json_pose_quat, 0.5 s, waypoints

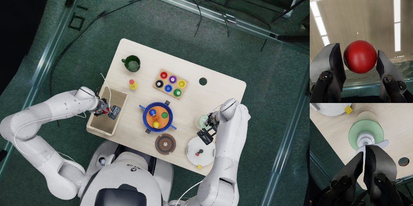R 426 -259 289, -23 13 -97, 50 87 -1, 0. L 316 266 106, -6 -29 -95, -99 14 2, 40. Camera 334 -13 1535, 8 3 -100, 34 -94 0
{"right": {"position": [0.426, -0.259, 0.289], "rotation": [0.128, -0.255, -0.958, -0.031], "gripper": 0.000}, "left": {"position": [0.316, 0.266, 0.106], "rotation": [0.120, 0.648, -0.747, 0.091], "gripper": 0.040}}

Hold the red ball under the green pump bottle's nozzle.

{"left": {"position": [0.375, 0.090, 0.157], "rotation": [0.291, 0.664, -0.639, 0.256], "gripper": 0.000}}
